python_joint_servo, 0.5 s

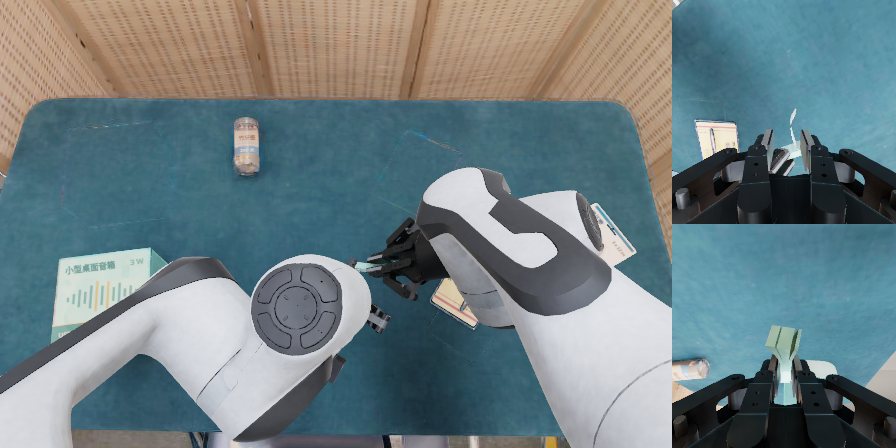R joints 16 5 -6 -140 62 134 7, 465 -62 164, 2 64 -76, -100 3 0, 11. L joints -35 -13 1 -152 6 155 121, 393 -17 221, 25 -12 -96, 44 90 0, 26. Camera 245 -13 876, 37 3 -93, 9 -100 0
right.servo_j([0.276, 0.079, -0.102, -2.445, 1.090, 2.337, 0.127])
right.gripper.move(0.011)
left.servo_j([-0.619, -0.235, 0.025, -2.661, 0.104, 2.701, 2.120])
left.gripper.move(0.026)

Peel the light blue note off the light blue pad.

right.servo_j([0.276, 0.079, -0.102, -2.445, 1.088, 2.337, 0.128])
right.gripper.move(0.000)
left.servo_j([-0.620, -0.182, 0.035, -2.627, 0.101, 2.716, 2.151])
